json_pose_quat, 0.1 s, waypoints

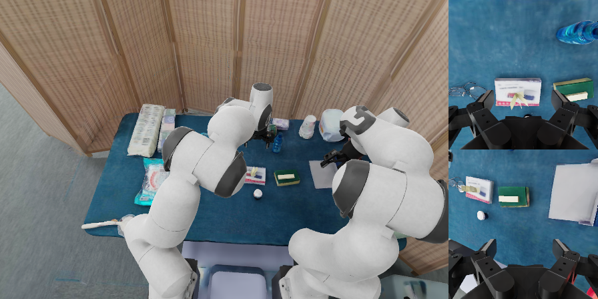R 414 -356 211, -7 40 -91, 15 -90 -41, 84. L 542 -58 153, -10 -3 -99, -2 -100 3, 85. Camera -187 40 1156, 57 4 -82, 7 -100 0
{"right": {"position": [0.414, -0.356, 0.211], "rotation": [0.208, -0.974, -0.083, 0.019], "gripper": 0.084}, "left": {"position": [0.542, -0.058, 0.153], "rotation": [0.015, 0.999, -0.013, -0.050], "gripper": 0.085}}

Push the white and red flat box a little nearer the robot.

{"right": {"position": [0.414, -0.356, 0.212], "rotation": [0.208, -0.975, -0.078, 0.020]}, "left": {"position": [0.538, -0.053, 0.155], "rotation": [-0.003, 0.999, -0.001, -0.046]}}
